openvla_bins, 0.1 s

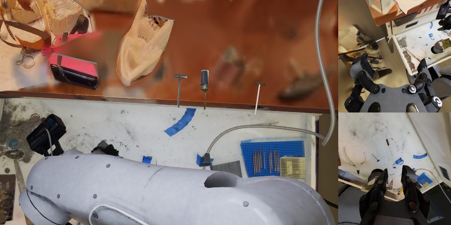R -130 96 846, 7 -5 100, 71 -70 -8, 36. L -560 140 682, 43 -58 70, 88 44 -18, 121. Camera 998, -9 -21 -97

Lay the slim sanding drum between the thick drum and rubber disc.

124 127 140 127 126 122 77 128 128 128 128 128 128 255
